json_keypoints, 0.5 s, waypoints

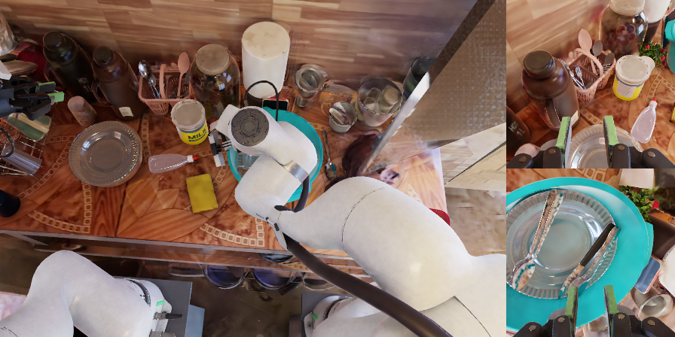R 428 -29 247, 37 -6 -93, 87 37 33, 29. L 464 483 360, 61 -56 -56, -67 -74 0, 35. Camera -15 -36 1150, 37 2 -93, 8 -100 1
{"right": {"points": [382.8, -21.8, 358.4, 406.0, -37.8, 239.2, 449.0, -19.5, 255.3]}, "left": {"points": [391.0, 550.0, 426.8, 445.8, 462.4, 359.9, 482.9, 503.0, 359.7]}}

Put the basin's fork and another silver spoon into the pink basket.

{"right": {"points": [392.2, -103.8, 305.9, 374.7, -75.7, 187.9, 424.4, -81.4, 189.8]}, "left": {"points": [391.0, 550.1, 426.7, 445.8, 462.3, 359.9, 483.0, 503.1, 359.7]}}
